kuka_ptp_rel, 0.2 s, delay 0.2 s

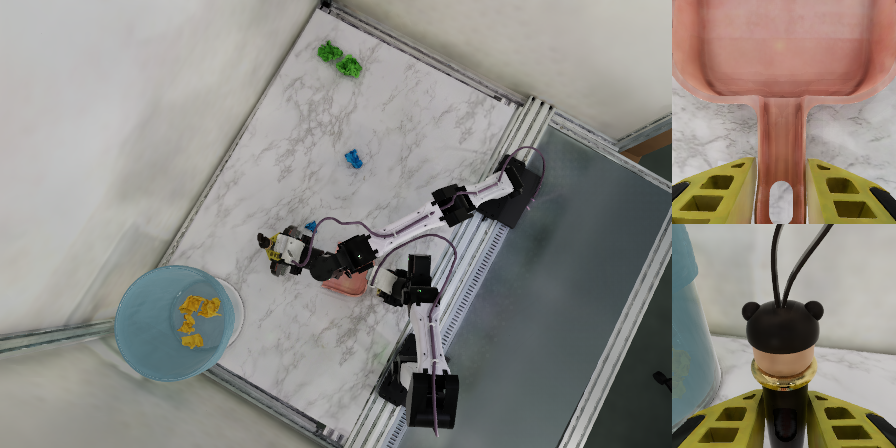R joints 57 144 128 0 45 7, 480 189 206, 96 14 -22, 15 -99 2, 22. L joints -62 82 40 -40 -27 -69, 170 124 43, 44 8 -89, 14 -99 -2, 25. Camera 282 197 1344, 7 -12 -99, -87 -49 0

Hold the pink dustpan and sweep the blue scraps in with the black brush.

R: PTP_REL {A1 1.18, A2 -3.03, A3 -3.61, A4 -5.29, A5 1.25, A6 4.75}
R: GRIP(0.0)
L: PTP_REL {A1 -0.15, A2 0.20, A3 -0.06, A4 0.35, A5 -0.33, A6 -0.23}
L: GRIP(13.7)
